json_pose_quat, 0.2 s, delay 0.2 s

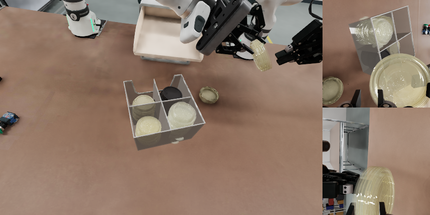R 522 249 347, -1 91 -41, 8 -41 -91, 32. L 519 345 319, 4 -74 -68, 1 -68 74, 24. Camera 932 5 567, -59 2 -81, -9 99 9
{"right": {"position": [0.522, 0.249, 0.347], "rotation": [0.543, -0.838, -0.037, -0.018], "gripper": 0.032}, "left": {"position": [0.519, 0.345, 0.319], "rotation": [0.402, 0.915, 0.014, 0.017], "gripper": 0.024}}

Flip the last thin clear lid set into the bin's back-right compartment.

{"right": {"position": [0.562, 0.142, 0.307], "rotation": [0.341, -0.858, -0.321, -0.213], "gripper": 0.000}, "left": {"position": [0.449, 0.329, 0.220], "rotation": [0.227, 0.973, -0.050, 0.016]}}
